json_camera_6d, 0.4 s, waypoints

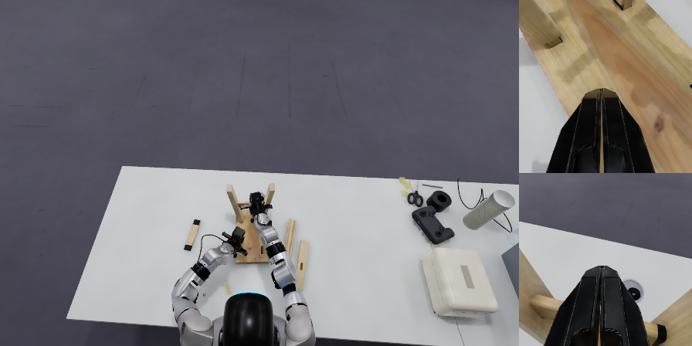R -30 88 1191, -25 -57 79, 97 -19 17, 0. L -70 263 1226, 35 -14 92, 86 43 -27, 0. Camera 1207, 3 -57 -82
{"right": {"position": [-0.030, 0.088, 1.191], "rotation": [-0.057, -0.801, -0.596, 0.967, -0.194, 0.167], "gripper": 0.000}, "left": {"position": [-0.070, 0.263, 1.226], "rotation": [0.359, -0.894, -0.269, 0.863, 0.428, -0.268], "gripper": 0.000}}

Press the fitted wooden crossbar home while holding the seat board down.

{"right": {"position": [-0.027, 0.099, 1.206], "rotation": [-0.058, -0.801, -0.596, 0.969, -0.190, 0.160], "gripper": 0.000}, "left": {"position": [-0.075, 0.275, 1.246], "rotation": [0.362, -0.894, -0.264, 0.861, 0.429, -0.274], "gripper": 0.000}}
